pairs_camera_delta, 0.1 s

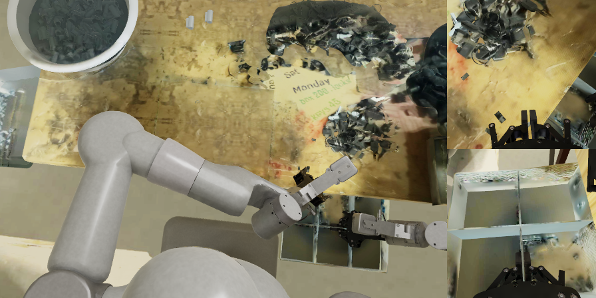R 289 202 996, -71 7 70, 11 -97 21, 3. L 229 82 950, 51 -19 84, 59 79 -17, 3. Camera 958, 0 -21 -98

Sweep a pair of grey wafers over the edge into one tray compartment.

R: position x=+0 y=+0 z=+0 rotation rx=-0.1 ry=+0.0 rz=+0.0 grip=-3 | L: position x=-7 y=+7 z=-2 rotation rx=-0.8 ry=-0.5 rz=+0.6 grip=-1
